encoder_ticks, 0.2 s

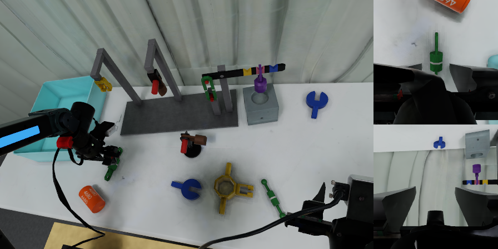R joints -19 44 25 -7 -11 -5, 297 -310 244, 88 -7 -48, 8 100 0, 58. L joints 5 120 77 -46 0 12, 365 302 51, -2 0 -100, 10 99 0, 51. Camera 165 -189 705, 45 32 -84, 20 -95 -26
1833,2543,2329,1965,1923,1992,58,2102,3417,2919,1522,2047,2190,51

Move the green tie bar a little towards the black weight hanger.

1833,2543,2329,1965,1923,1992,59,2103,3427,2904,1556,2047,2191,52
